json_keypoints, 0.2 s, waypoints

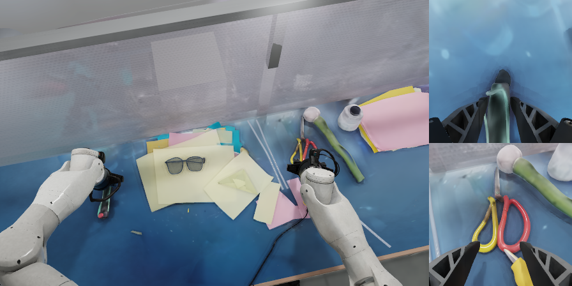R 553 -292 55, 67 -7 -74, -11 -99 0, 52. L 477 401 20, 18 0 -98, 0 -100 0, 29. Camera 39 -9 1200, 46 3 -89, 2 -100 -2
{"right": {"points": [472.3, -283.6, 143.8, 556.9, -256.6, 55.5, 549.2, -327.8, 55.4]}, "left": {"points": [455.8, 400.0, 138.2, 477.2, 376.2, 20.0, 477.0, 425.0, 20.2]}}

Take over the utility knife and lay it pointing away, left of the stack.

{"right": {"points": [491.7, -282.4, 123.7, 574.5, -265.0, 34.7, 568.9, -317.0, 34.7]}, "left": {"points": [456.2, 399.0, 138.3, 477.5, 366.1, 20.0, 477.3, 433.1, 20.3]}}
